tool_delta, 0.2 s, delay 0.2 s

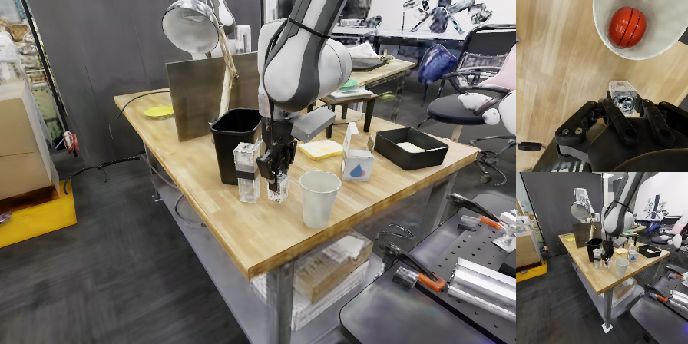R 39 375 598, 1 100 0, -58 0 -81, 40. Camera 444, -1 50 87, 100 3 0

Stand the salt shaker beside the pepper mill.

R499502514500500500460
